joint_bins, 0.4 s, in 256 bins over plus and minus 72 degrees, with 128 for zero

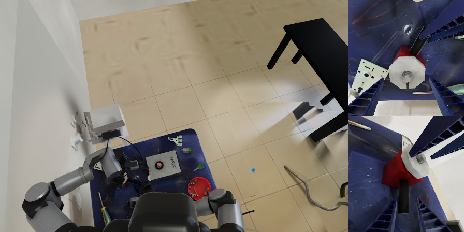R joints -46 -18 101 -89 46 47 -41, 286 162 56, 55 73 -40, 69 -13 71, 35. L joints -43 61 -50 -113 62 86 104, 310 235 106, 1 0 -100, -95 -32 0, 83. Camera 73 -40 1272, 46 0 -89, 1 -100 1

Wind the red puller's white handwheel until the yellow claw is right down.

130 131 127 134 130 126 130 89 129 127 127 130 126 126 128 206
